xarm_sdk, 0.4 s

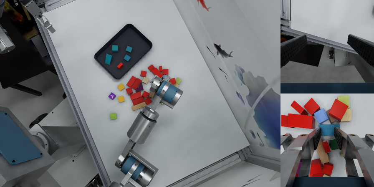R 617 -194 31, 26 1 -96, 2 -100 -1, 32. L 412 390 159, -1 -1 -100, -5 -100 1, 92. Camera 379 -265 1096, 11 12 -99, 70 -71 0
right.set_servo_cartesian([617.1, -194.0, 30.9, -179.7, -15.3, 0.9])
right.set_gripper_position(288)
left.set_servo_cartesian([411.5, 390.5, 158.8, 179.2, 0.3, -3.0])
left.set_gripper_position(841)

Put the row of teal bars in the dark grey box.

right.set_servo_cartesian([617.3, -193.7, 27.1, -179.5, -15.3, 0.9])
right.set_gripper_position(524)
left.set_servo_cartesian([413.4, 390.4, 160.5, 179.2, 0.3, -3.0])
